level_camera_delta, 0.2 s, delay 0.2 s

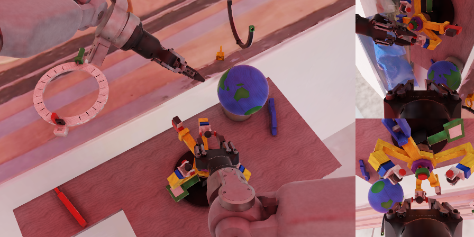R 72 800 364, -10 61 79, -99 -1 -13, 37. L 46 713 470, 78 60 -18, -36 66 66, 24. Camera 882, 0 89 46, 100 0 0

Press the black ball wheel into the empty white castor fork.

R496509500503501499463 L500500500500500500501
